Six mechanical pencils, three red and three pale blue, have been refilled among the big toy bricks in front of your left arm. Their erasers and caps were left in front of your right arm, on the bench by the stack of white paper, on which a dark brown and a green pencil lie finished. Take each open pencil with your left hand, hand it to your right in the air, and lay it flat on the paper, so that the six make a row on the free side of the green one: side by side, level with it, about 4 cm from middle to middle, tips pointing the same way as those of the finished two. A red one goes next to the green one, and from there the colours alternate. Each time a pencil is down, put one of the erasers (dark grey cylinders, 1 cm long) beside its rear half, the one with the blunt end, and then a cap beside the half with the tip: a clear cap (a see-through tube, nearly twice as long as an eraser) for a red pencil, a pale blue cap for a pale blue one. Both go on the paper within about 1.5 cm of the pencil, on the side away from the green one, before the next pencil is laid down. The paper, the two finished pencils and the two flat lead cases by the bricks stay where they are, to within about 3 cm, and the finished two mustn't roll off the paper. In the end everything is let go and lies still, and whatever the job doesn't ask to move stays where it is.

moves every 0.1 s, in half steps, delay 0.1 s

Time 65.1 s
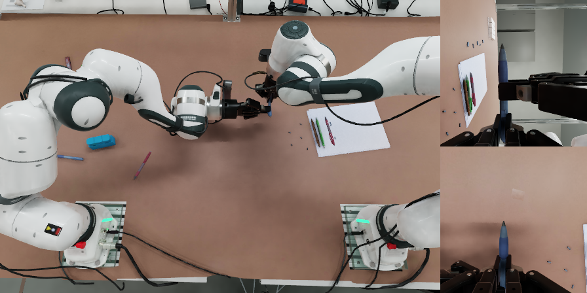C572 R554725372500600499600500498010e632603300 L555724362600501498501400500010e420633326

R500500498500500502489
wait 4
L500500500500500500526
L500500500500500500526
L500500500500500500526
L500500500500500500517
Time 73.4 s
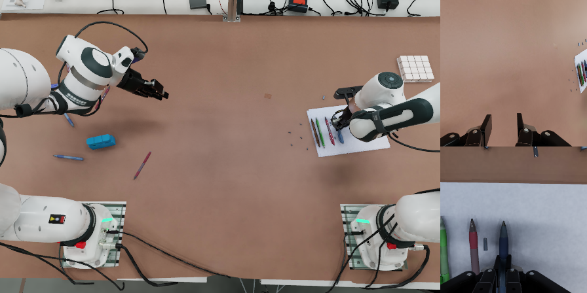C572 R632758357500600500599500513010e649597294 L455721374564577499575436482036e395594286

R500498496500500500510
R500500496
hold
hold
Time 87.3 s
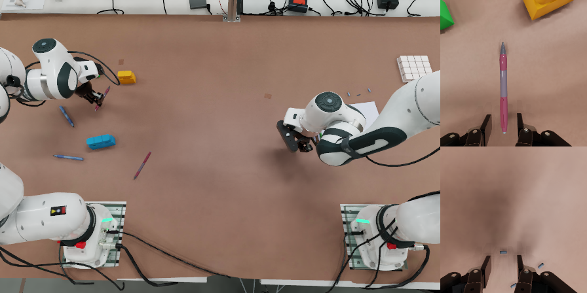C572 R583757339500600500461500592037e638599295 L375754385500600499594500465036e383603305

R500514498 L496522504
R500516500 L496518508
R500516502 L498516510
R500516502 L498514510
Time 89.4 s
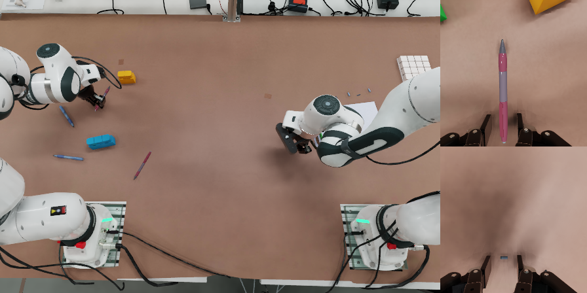C572 R583760339499600500459500591037e637600298 L375759385500600500594500465036e382605309

R502500500500500498463 L500500500500502500464
R500500500500500500481 L500500500500500500480
R500500500500500500491 L500500500500500500491
R500500500500500500491 L500500500500500500491
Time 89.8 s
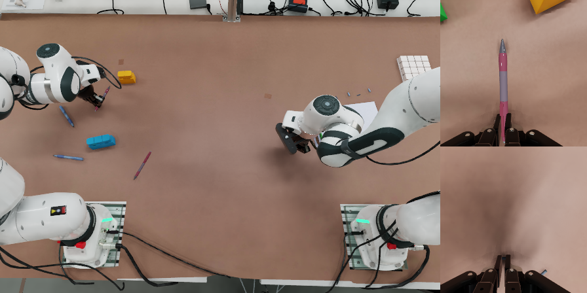C572 R583760339500600500459500591008e637600298 L375759385500600500594500465009e382605308

R498500500500500500491 L500500500500500500491
R500478500 L500478500
R500458500 L500456500
R520444502498504500491 L500426500
R546434504498508498491 L502400494
R580442511502510496491 L502380488
R606456509504510496491 L504372482
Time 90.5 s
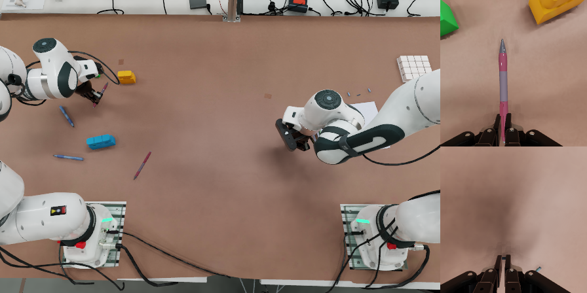C572 R582755340498600498462501593008e638598295 L374753387499600501594501465009e382603305

R620472501502510496491 L512372478498498498491
R622480497502510496491 L518378476498496498491
R616484499502510498491 L532386474498494496491
R612484501504512498491 L548392474498494496491
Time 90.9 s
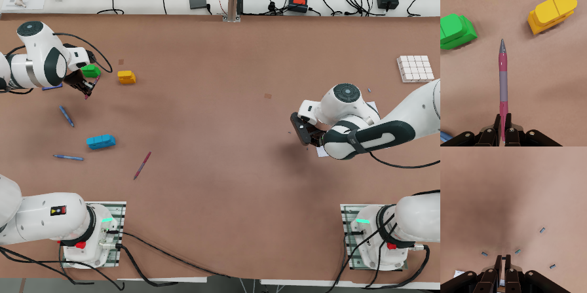C572 R596753343499600498469502595008e641595289 L373737387498600501594502465009e384597295

R612484503504512498491 L570406473498492490491
R614484505506512498491 L588416471498492484491
R616484505506510498491 L604434469498492476491
R616484505506510498491 L610448467496492472491
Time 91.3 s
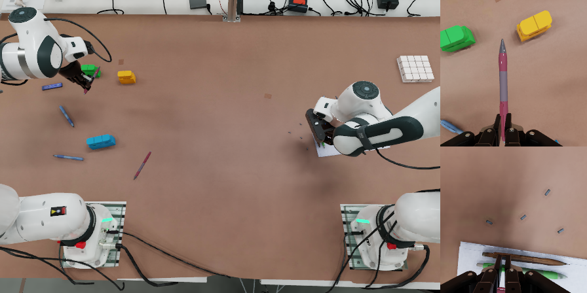C572 R610753345499600497475502597008e644594286 L380725386501600501595500468009e386594286

R616484505504512498491 L614466465496494470491
R614484505504512498491 L614478463496496468491
R612486505504512498491 L616486463498498468491
R606486503504510498491 L614490461498498468491
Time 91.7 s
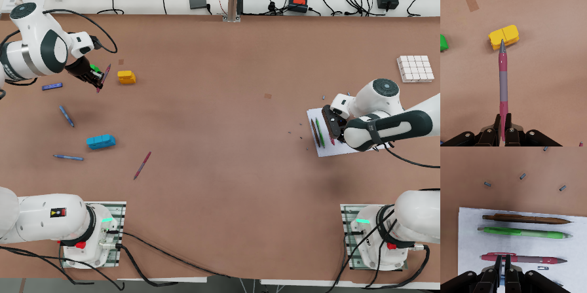C572 R625753347499600498482502598008e646593284 L395721385513599500595487473009e388593283

R578486497504508498491 L584488465498498476491
R562492494504506498491 L576486467500498478491
R546498490504504498491 L570486471500498478491
R538498490 L562484472500500480491
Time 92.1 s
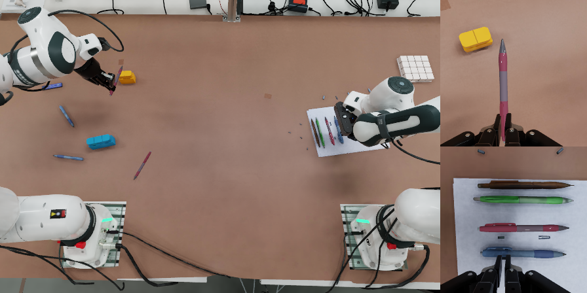C572 R635753349499600498487502599008e649593284 L406722383523597499594477475009e389593283

R530504488 L560484472500500482491
R522510488 L556484472500500484491
R516512488 L552484474500502484491
R512514488 L548486474502502486491
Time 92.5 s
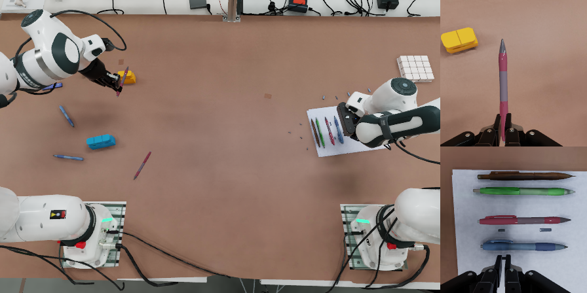C572 R637753349500600499487501599008e649593284 L412722382529596499593472476009e390593283

R508516490 L544486474502502486491
R508514492 L540486476502500486491
R506514492 L536486478502500488491
R506512492 L534486478502500488491
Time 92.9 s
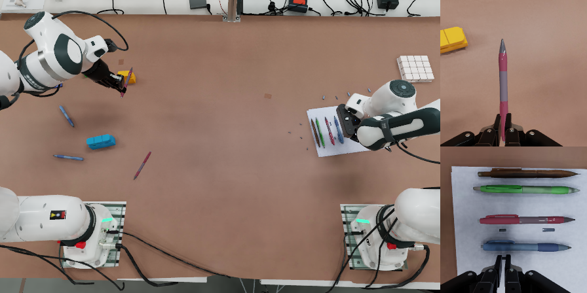C572 R638755348501600499487501599008e650594286 L416722381532595499592468477009e390593283

R506510494 L530484480502502490491
R504508494 L526484480502502492491
R504506496 L524484482502502492491
R502504496 L522484482502502492491
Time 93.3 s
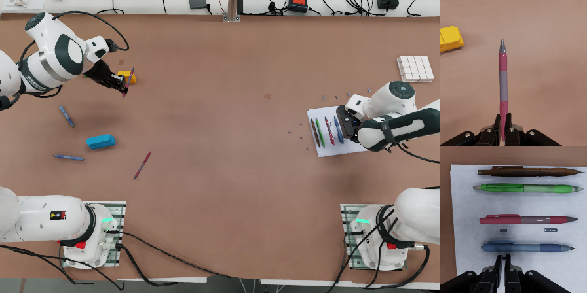C572 R638756348501600499487501599008e651594287 L417722381534594499592467477009e390593283

R502504496 L522484482502502492491
R502504496 L522484482502502492491
R502504496 L518486482502502494491
R502504496 L512488484
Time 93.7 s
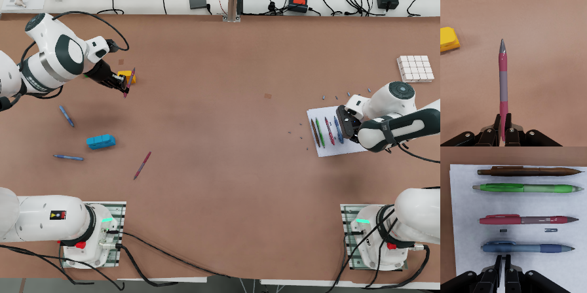C572 R638756348501600499487501599008e651594288 L419722380536593499591465476009e391593282

R502504494 L504490488
R502504494 L500494492
R502502496
R500502496
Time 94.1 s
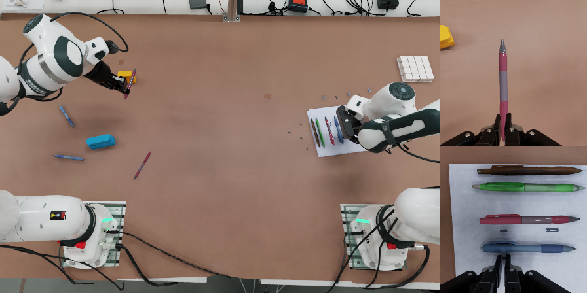C572 R638757348500600499487501599008e652594288 L420720378537593499590464475009e391592279

L500504504
L500504504
L500504504
L500504504
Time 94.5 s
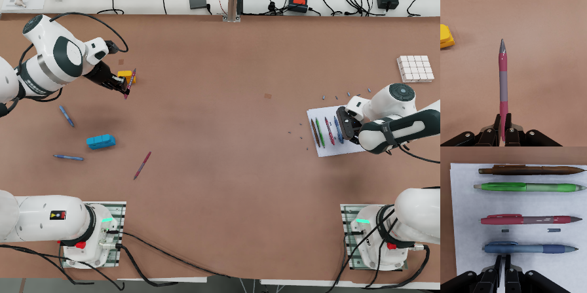C572 R638757347500600499487501599008e652594288 L420720378537593499590464475009e391592279

L500504504
L500504504
L500504504
L500504504
L500504504
L500504504
L500504506
L500502506
L500502506
L500500506
L498498506
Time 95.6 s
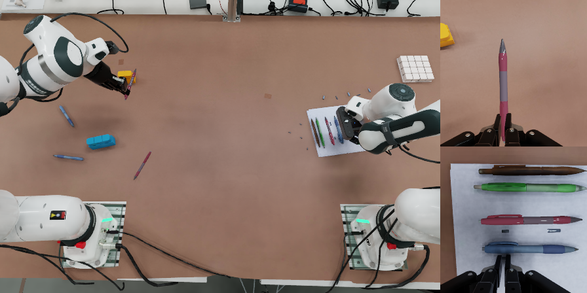C572 R638757347500600499487501599008e652594288 L420720378537593499590464476009e391592280

L498498504
hold
R500500502500500500514
R502500502500500500507
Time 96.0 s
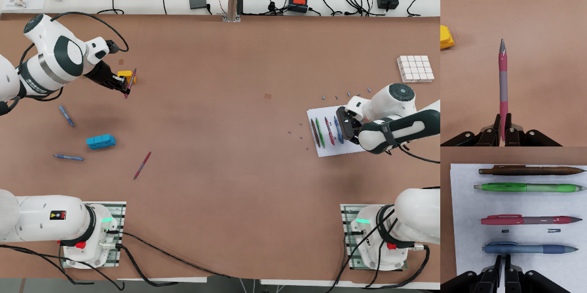C572 R638757347500600499487501599008e652594288 L420720379537593499590464475009e391592280

R500500502500500500507
hold
hold
hold
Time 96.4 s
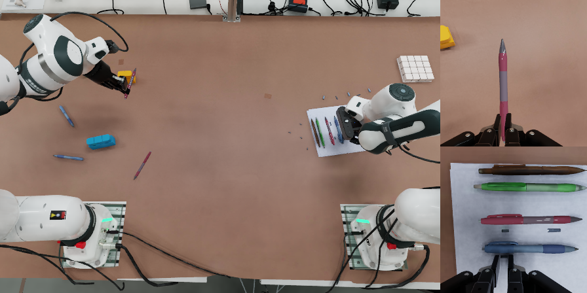C572 R638757347500600499487501599015e651594288 L420720379537593499590464476009e391592280

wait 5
R500480502502502502500 L518500498498498494491
R500458500 L536502496498496490491
R494452524502510502522 L564502493498496482491
R494448546502514498522 L586504489498496478491
R491458566500520496521 L602508485496496476491
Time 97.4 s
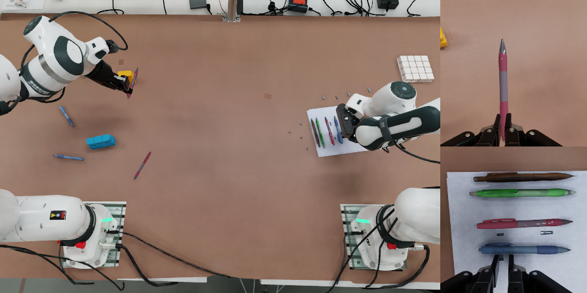C572 R636755349498600500490500600023e651594287 L424720379542591500588459478009e391592281

R487472576498524498507 L608510481496496476491
R479484582496524498500 L606510481496496476491
R473496584496524500500 L604510481496496476491
R469506586494526502500 L602510481496496476491
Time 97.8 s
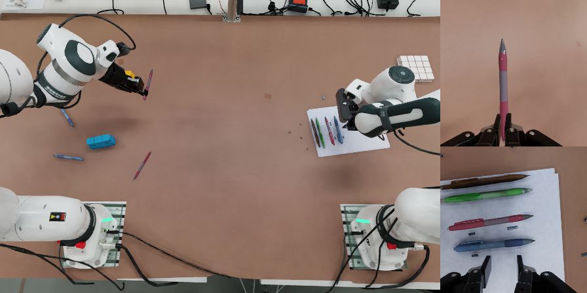C572 R635749361500600502502498600037e650594287 L440720377555584499582446480009e393593283

R469512588494526502500 L600510483496496476491
R469514590494526502500 L600510483496496476491
R469512592494524502500 L602510483496496476491
R469510592494524502500 L602510485496496474491
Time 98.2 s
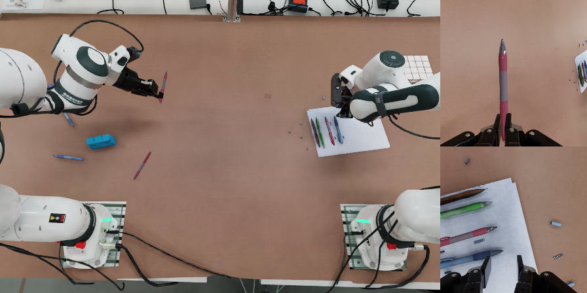C572 R630749374500600502516498599037e652598295 L454721374566575499574435483009e394594286

R471508592496524500500 L604510487496496474491
R471510590496524500500 L604510487494496474491
R471514586496524500500 L604510487494498476491
R477524566496520500500 L604510487494498476491
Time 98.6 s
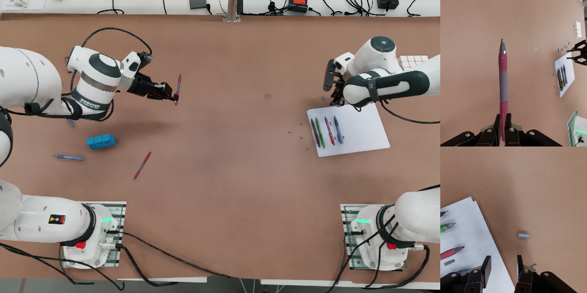C572 R627750387500600502528498596037e652603304 L469721372576565500565425486009e396596290

R484534546496516500500 L606510487494498474491
R492536524496508500500 L606510485492498474491
R496534512496504500500 L602512483492498474491
R496520508 L576512489494498482491
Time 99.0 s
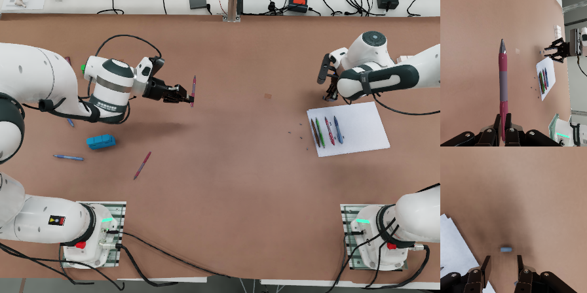C572 R625754393500600501536499593037e651607311 L484721370584554499554416488009e399598296

R496512508 L568512489494498484491
R494508508 L562508490496498486491
R494506506 L552506488496500488491
R494506506 L550506486496500490491
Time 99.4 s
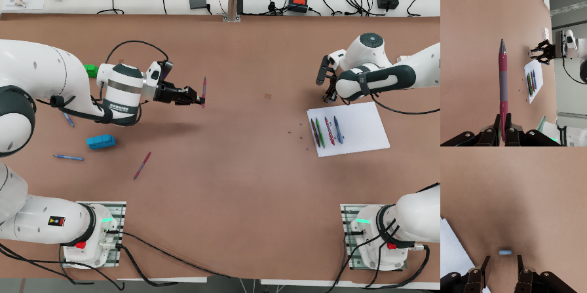C572 R625757393500600500536500593037e651609313 L493722369589546499546412490009e400601301

R494504506 L546506486496500492491
R494504506 L542506488496500492491
R494504508 L538508486496500494491
R494502508 L534508486496500494491
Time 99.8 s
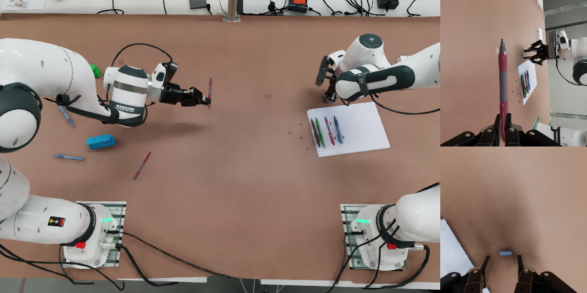C572 R625758393500600500536500593037e651610313 L498722369591542499541409491009e401603304

R494502508 L532508486496500494491
R494502508 L530508486
R496502506 L528508488
R496504506 L522506488
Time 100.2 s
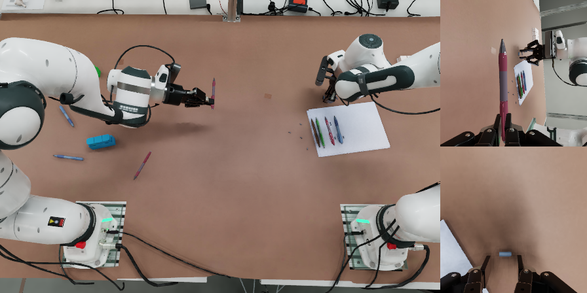C572 R625758393500600500536500593037e651610313 L501722369592539499539408492009e402604305

R498504504 L518506488
R498504502 L514506488
L512506488
L512506488
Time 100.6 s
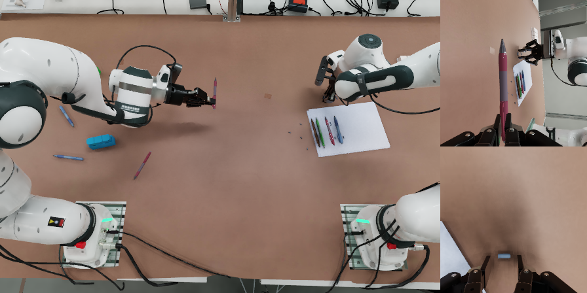C572 R624759393500600500536500593037e651610314 L502722369592538499538408492009e402605306

R498502502 L510506488
L510508488
L506508492
L500506496
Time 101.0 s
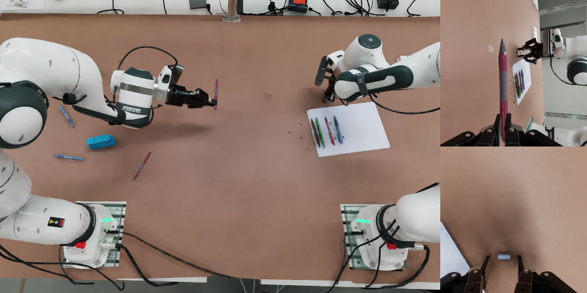C572 R624759394500600500536500593037e651610314 L504722367592538498538408493009e403605306

L498504500
L496502502
hold
hold
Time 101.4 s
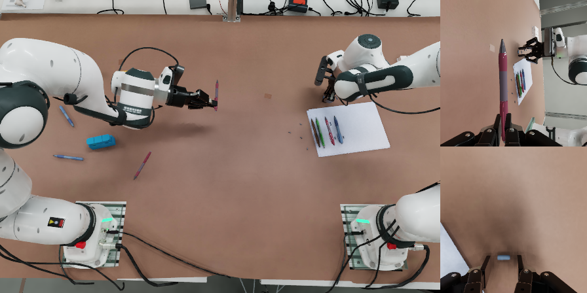C572 R624759394500600500536500593037e651611314 L504723367592539498538408493009e403605306

hold
hold
R500500500500500500462
R500500500500500500462
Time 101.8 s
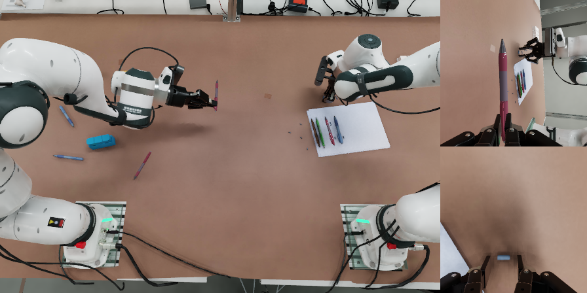C572 R624759394500600500536500593037e651611314 L504723367592539498539408493009e403605306

R500500500500500500463
R500500500500500500482
R500500500500500500484
R500500500500500500484
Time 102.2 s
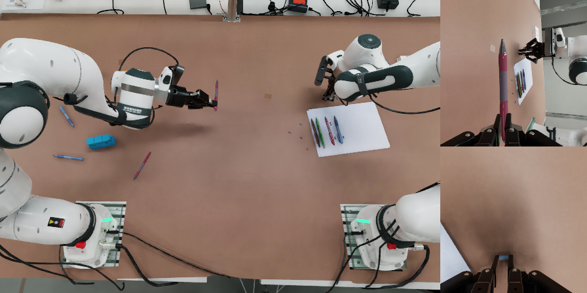C572 R624759394500600500536500593015e651611314 L504723367592539498539408493009e403605306

R500500500500500500484
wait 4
R500478500 L514498496500500494491
R500456500500496500490 L530498492498500490491
R510446478498484500490 L556500488496500482491
R520438450498474500490 L576504487496500478491
R533446418496464500490 L588510489494500474491
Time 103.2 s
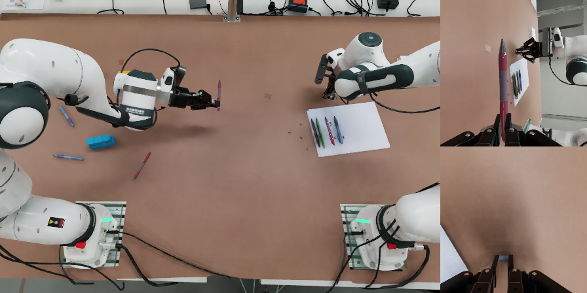C572 R624757395500600501533499594015e651610313 L508722366594535499535407494009e404606307

R545458392496460500490 L596516493494500472491
R549468378496460500490 L598516497494502472491
R549474374498460502490 L598516501494500472491
R547478376500460502490 L598514503494500470491
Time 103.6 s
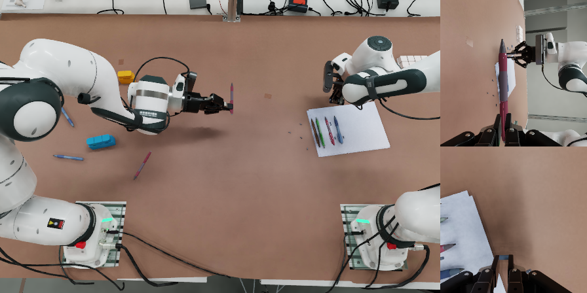C572 R629753385501600500515500599015e653604306 L520722363597524499524403497009e407611313

R545478378500460502490 L598512503496500470491
R543482388500464502490 L598512503496500470491
R539486400500468500490 L598512505496500472491
R529494426500476500490 L594512505496500476491
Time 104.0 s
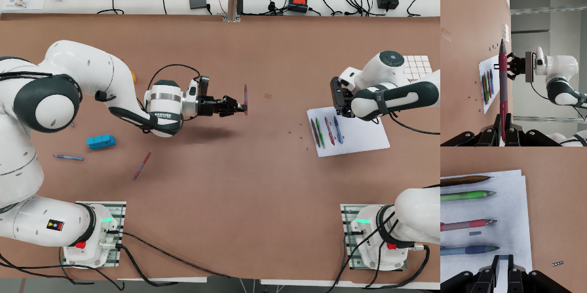C572 R634753372500600500496500600015e654599299 L534722362599511499511401499009e411619319

R516502448500486500490 L586512507498500480491
R508502466500490500490 L568512507500500484491
R508502476500494500490 L558510506500500488491
R508504482500494500490 L548508506500500492491
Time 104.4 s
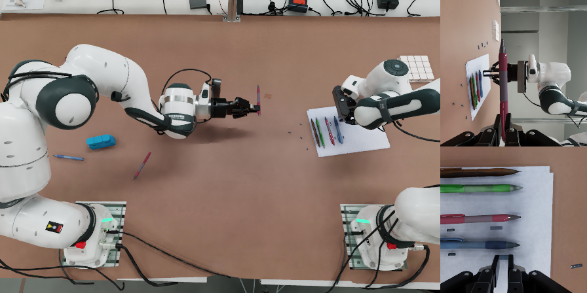C572 R636755366499600500490500599015e654598296 L545722362600503498503400501009e416627324

R508506484 L542508506500500494491
R508508484 L536510504
R508508484 L532512502
R506510484 L528514502
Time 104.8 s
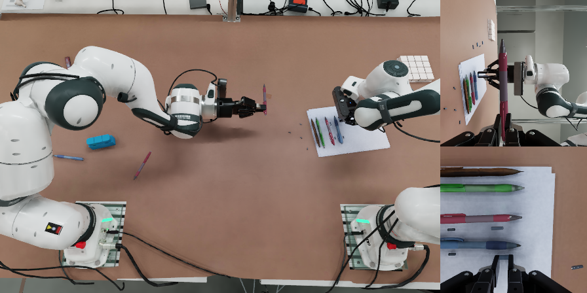C572 R636755366500600500489500599015e655598296 L550721362600501498501400500009e418630325

R506510484 L526516502
R504510484 L524518502
R504508484 L520518504
R504506484 L514518504
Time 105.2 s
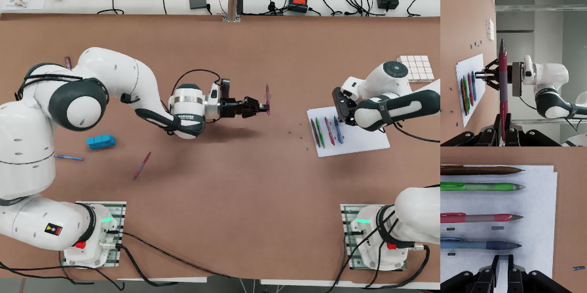C572 R636756366499600500488500599015e655598297 L553721362600500498500400500009e419631325

R504506486 L510518504
R504506486 L508516504
R504506488 L508516502
R502504490 L508516502
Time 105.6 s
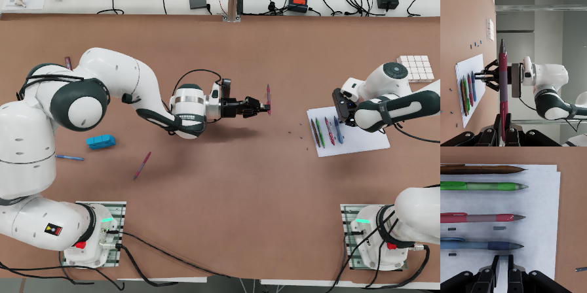C572 R636757365499600500488500599015e655599297 L554721362600500498500400500009e420632325

R500502494 L508516502
R500502498 L506512502
L504506502
hold
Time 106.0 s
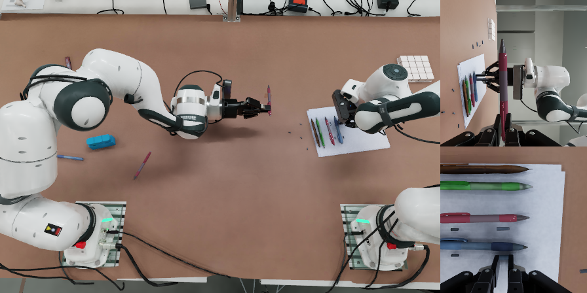C572 R636757364499600500487500599015e655599297 L555723362600500499500400501009e420633326

hold
L498498498
L496498496
L496498496
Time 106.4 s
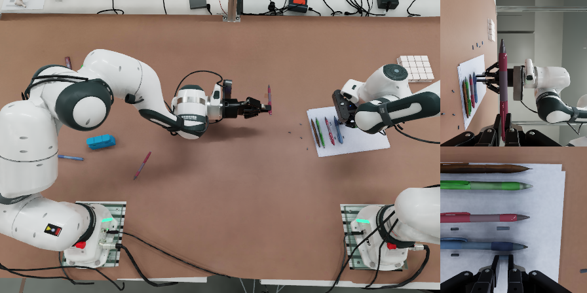C572 R636757364500600500487500599015e655599297 L555724363600500499500400501009e421634326

L496498496
L496498496
L496498496
L496498496
L496498496
L496498496
L496498496
L496498496
L496498496
R500500500500500500514 L498498498
R500500500500500500507 L498498498
R500500500500500500507
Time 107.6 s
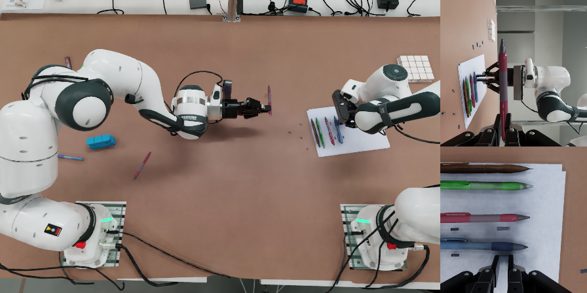C572 R636757364499600500487500599019e655599297 L555724363600500499500400501009e421634326

hold
hold
hold
hold
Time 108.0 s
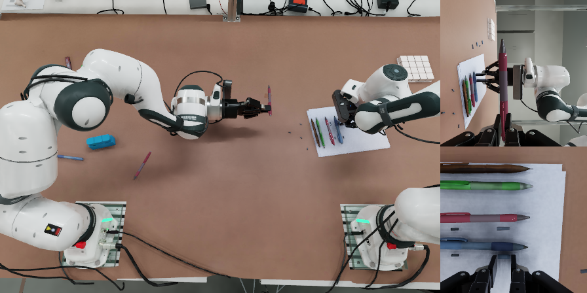C572 R636757364499600500487500599022e655599297 L555723362600500498500400500009e421633326

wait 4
R494480500
R490460502500502500500
R468440504500518500518
R454420506500536498518
R440414508500548498517
R428416505500554496500
